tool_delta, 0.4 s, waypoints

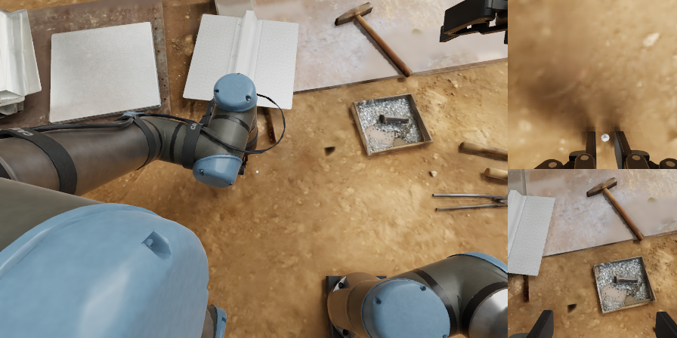R 314 319 323, 0 88 48, 100 1 -2, 87. L -23 742 302, 0 100 0, 12 0 99, 19. Camera 758, 1 94 35, 100 -1 0

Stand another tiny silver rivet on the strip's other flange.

L500500499501500501481
